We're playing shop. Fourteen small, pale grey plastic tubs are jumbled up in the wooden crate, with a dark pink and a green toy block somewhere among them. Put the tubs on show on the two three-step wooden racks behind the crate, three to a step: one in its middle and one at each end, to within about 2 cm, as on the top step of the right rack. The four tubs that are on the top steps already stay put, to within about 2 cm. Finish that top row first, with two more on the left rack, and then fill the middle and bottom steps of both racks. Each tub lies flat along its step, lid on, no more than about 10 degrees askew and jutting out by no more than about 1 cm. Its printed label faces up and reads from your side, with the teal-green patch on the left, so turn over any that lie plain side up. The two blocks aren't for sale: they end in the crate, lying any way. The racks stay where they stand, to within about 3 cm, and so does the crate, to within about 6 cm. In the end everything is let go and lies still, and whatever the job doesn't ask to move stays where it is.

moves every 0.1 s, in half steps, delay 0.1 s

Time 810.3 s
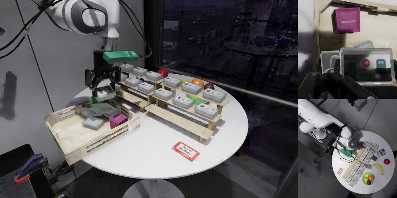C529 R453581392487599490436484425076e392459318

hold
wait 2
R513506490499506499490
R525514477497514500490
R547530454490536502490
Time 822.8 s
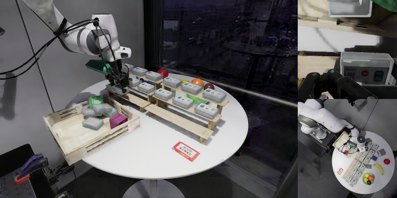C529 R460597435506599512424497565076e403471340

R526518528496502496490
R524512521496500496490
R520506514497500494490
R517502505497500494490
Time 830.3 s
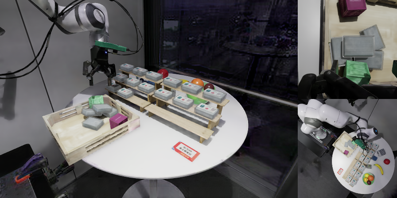C529 R444583416503589454429469436083e403474344

hold
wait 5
R503516489
R507534476
R511560457497498500500
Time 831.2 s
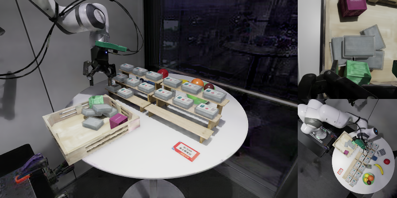C529 R444584415503588453429469436083e404474345

R515582445
R513582446499498499500
R508574452
R504552465
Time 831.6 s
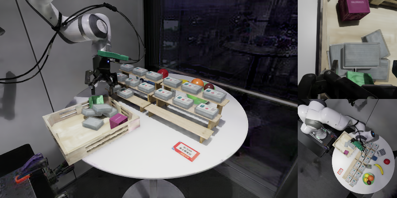C529 R446593410503587451430467437083e405475345

R501534476
R500520483
R500514486
R500512489
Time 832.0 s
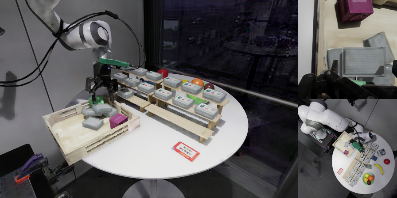C529 R447598407503587450430466437083e406476346

R500512489
R500510489
R500510489
R501510487
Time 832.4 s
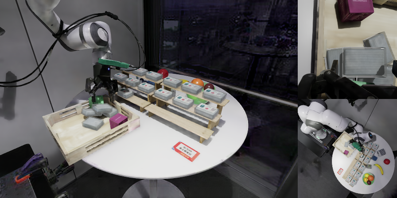C529 R447599406503587450431466437083e406476346

R501512487
R501512487
R501512487
R500512489
R500510489
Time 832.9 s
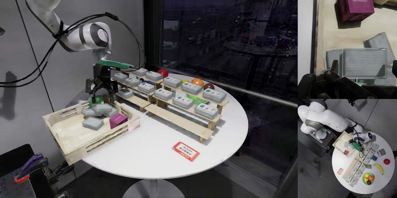C529 R447599406503587450431466437083e406476345

R500510489
R501512490
R501512490
R501510487
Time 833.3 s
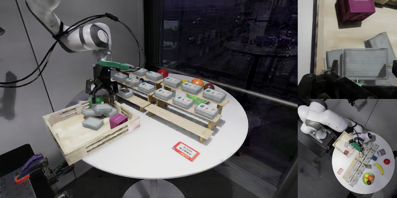C529 R447600406503587451431466436083e406476345

R500506489
R498506490
R498504490
R500506492
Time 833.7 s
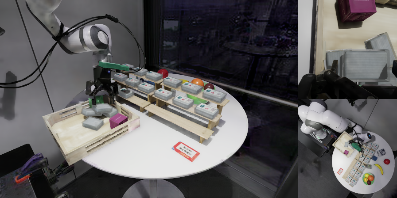C529 R447601405503587451431466436083e406476345

R500510489
R500514486
R500518483
R501522482
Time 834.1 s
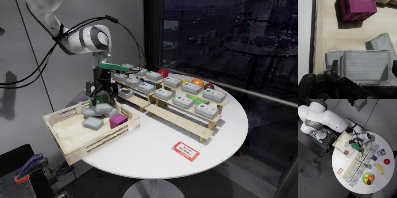C529 R447602404503587451431466436083e406476345

R501518484
R500512489
R498508493
R499504496
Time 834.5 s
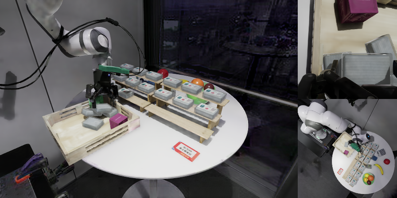C529 R447604403503587451431466436083e407476345

R500502494
R500500494
R500498494
R500494497
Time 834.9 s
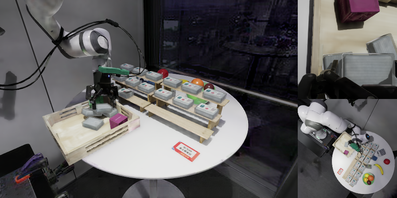C529 R447605403503588452430467436083e407476345

R499492499
R499492499
R499492499
R499494499
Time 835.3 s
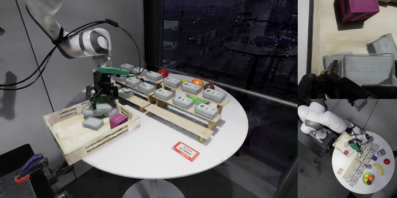C529 R447605403504588452430468436083e407476345

R499496499
hold
hold
hold
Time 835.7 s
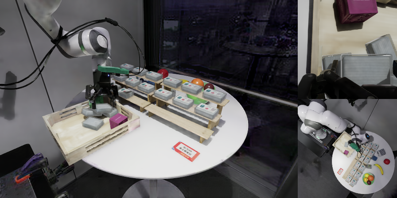C529 R447604402504588452430468436083e406475344

hold
R500502500499498501460
R500502500499498501460
R500502500499498501460
R500502500499498501460
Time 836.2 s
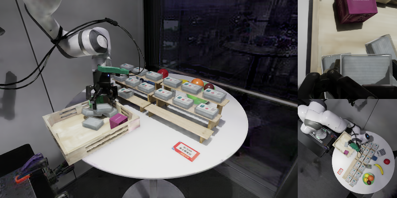C529 R447604402504588452430468436076e406475344

R500502500499498501460
R500502500499498501460
hold
hold
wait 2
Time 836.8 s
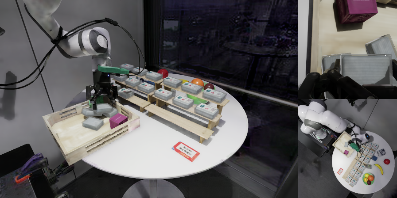C529 R447604402504588452430468436076e406475344

R499482496
R496460490
R496422493
R499388499
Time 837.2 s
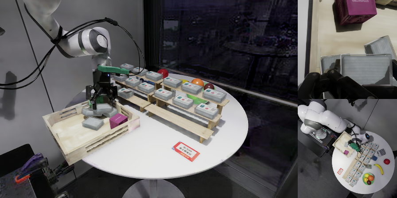C529 R447603401504587451431467436076e405474343

R496372504
R495370509
R490398510506504503490
R486426512504506504490
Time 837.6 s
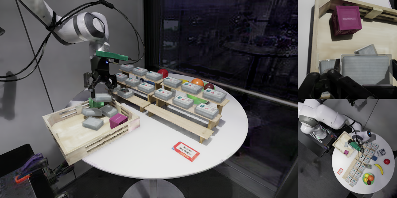C529 R449585401507586450431469435076e401470339

R486458512504506507490
R485480510504506507490
R486490512503506508490
R486492509503504508490
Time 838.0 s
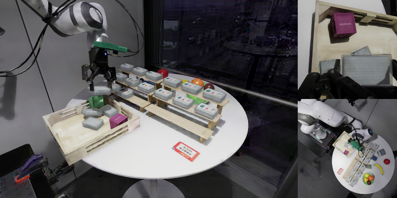C529 R449581401508587451430469435076e400468337

R487492510503504508490
R486492512504506507490
R490492510503504506490
R496494507
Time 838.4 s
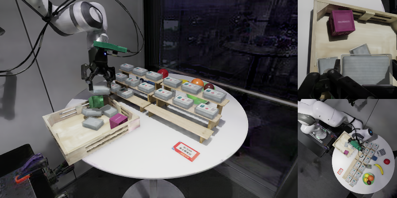C529 R447581402505587451430468436076e400468337

R499496504
hold
hold
hold
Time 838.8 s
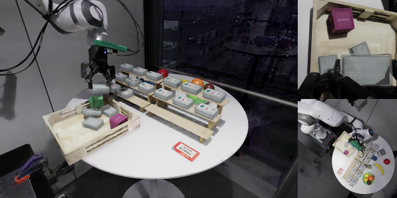C529 R447580402504587452430468436076e400468336

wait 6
R514510486504502501490
R526514473507502504490
R547526448519504510490
R565534429530504515490
R579536409543506519490
R586528394551508522490
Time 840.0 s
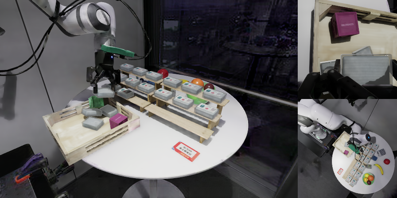C529 R455585396495592461432468434076e403467332

R580520391557510524490
R574514394561512526490
R568514404561512526490
R563516414560512524490
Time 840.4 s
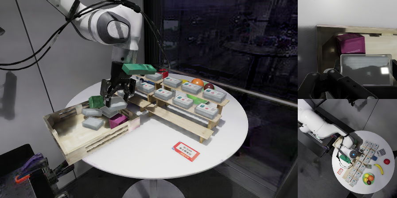C529 R467589383478597486433475430076e405464324

R561518422556510523490
R560522430551510522490
R558526434547510523490
R557532438544508526490
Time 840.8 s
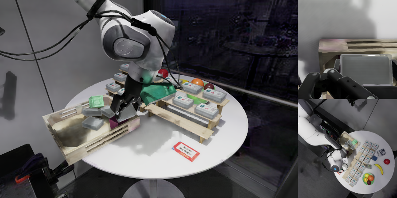C529 R478591370463591520432488428076e411465317

R560534444542508526490
R566534449537508525490
R564536454533506523490
R563538455532506522490
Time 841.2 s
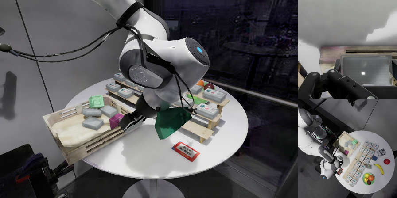C529 R484594362454580538430494429076e421470313

R559540459527504521490
R556542459524504518490
R549544464519504515490
R543546467517502514490
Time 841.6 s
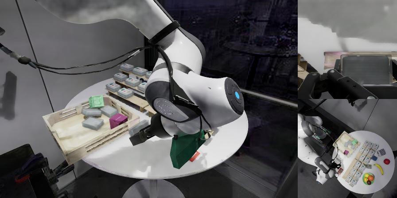C529 R491599355448569551429498430076e433478309

R535548475512502511490
R528550480510502510490
R521550487506502506490
R514548491
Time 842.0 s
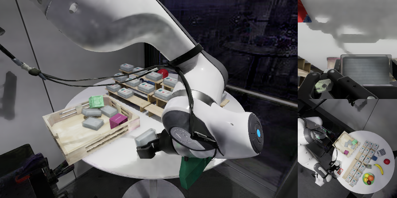C529 R495605351445562556428500430076e441486306

R508540494
R506532497e517522488
R506520497e511514488
R507514496
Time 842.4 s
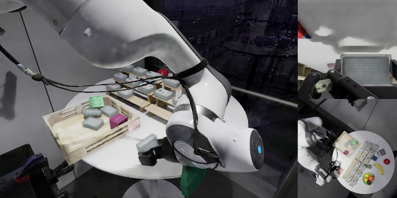C529 R496610352444559558428500430076e444490306

R508514489493500499490
R507516487490500499490
R504518487490500499490
R503518489490500499490
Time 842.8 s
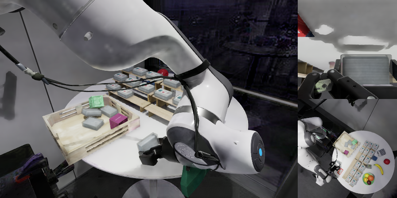C529 R496609352444558559428501431076e445491304

R500518489492498500490
R500514492493498502490
R499508496
hold
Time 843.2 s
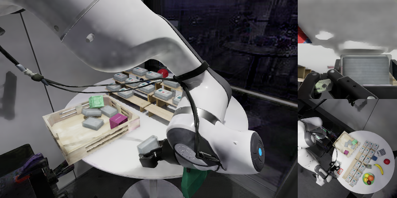C529 R496611351444560557428500430076e445491304

hold
hold
hold
hold
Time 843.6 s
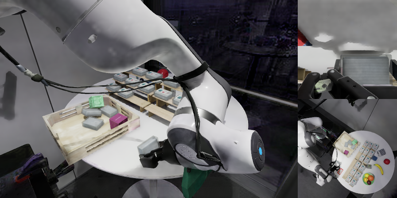C529 R497612351444561557428499430076e445492304

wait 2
R499500501500500500514
R499500501500500500508
R499500501500500500508
R497500500
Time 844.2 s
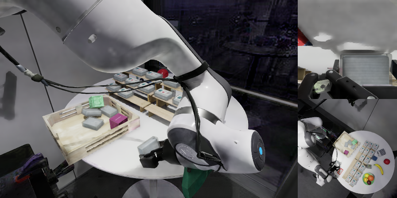C529 R497612351444561557428499430081e445492304

R499500499
R499500499
R499500499
R499500499
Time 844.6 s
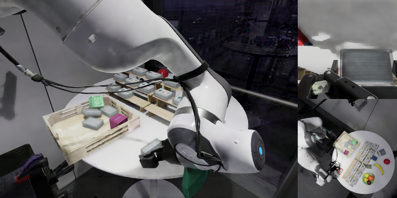C529 R497612351444561556428499430083e445491305

R499500499
R499500499
R499500499
R504502499493500493500
R508504497486500486500
R507502496471500472500
R500496494461500463500
R489484495454500456500
R479472493451500453500
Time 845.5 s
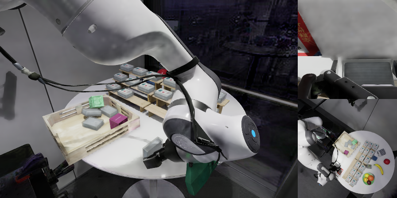C529 R501616351452574548428499430083e442488308

R473468488451500450500
R471472484451500450500
R471476481451500450500
R474480478452500451500
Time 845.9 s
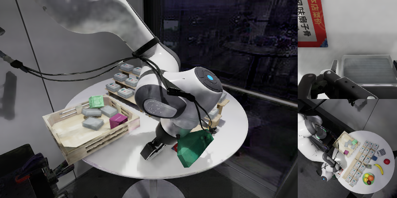C529 R502614352473593526429499430083e430477316

R476482479454502453500
R478484479455502451500
R481484479458502454500
R481482482461500457500
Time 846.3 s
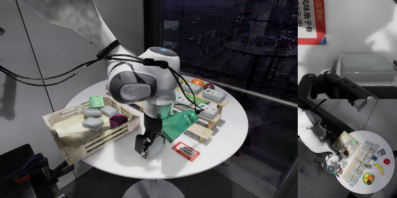C529 R501614350501600497429499430083e419471323

R483482483464500460500
R484482485467502462500
R485482480467502462500
R485484478467502462500
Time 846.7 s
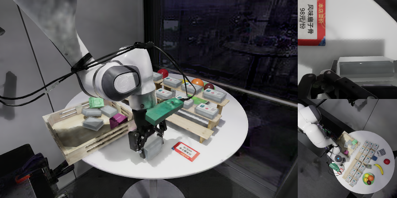C529 R501613349522595476429498429083e412470329

R488488480465500461500e460500542
R493492485462500458500e464510554
R497496486460502461500
R503498489460502461500
